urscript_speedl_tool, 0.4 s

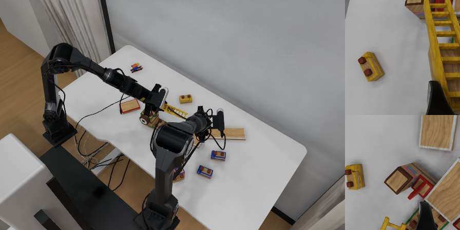R 125 1002 719, 12 84 52, 4 52 -85, 44. L -41 999 821, 58 79 19, -35 46 -82, 31. Camera 1182, 0 79 61, 100 0 0

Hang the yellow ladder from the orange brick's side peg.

speedl(in_tool([-0.186, -0.100, 0.010, 0.05, -0.77, 0.62]), a=5) # right
rq_move(145) # right
speedl(in_tool([0.000, -0.004, 0.001, 0.01, -0.01, -0.02]), a=5) # left
rq_move(255) # left
